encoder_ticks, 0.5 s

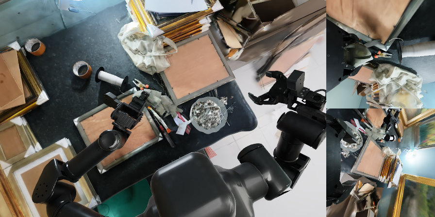R joints 28 -22 -65 -155 6 74 91, 256 -431 239, 74 31 -60, 39 -92 1, 107. L joints -56 47 -84 -124 152 -21 49, 422 -4 81, 35 -53 -77, 44 -64 63, 61. Camera 225 -3 967, 13 -7 -99, -43 -90 0
2370,1795,1313,288,2113,2891,3086,107,1408,2577,1095,638,3778,1806,2603,61

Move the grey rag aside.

2370,1795,1313,288,2113,2891,3086,107,1419,2670,1191,543,3822,1831,2609,57
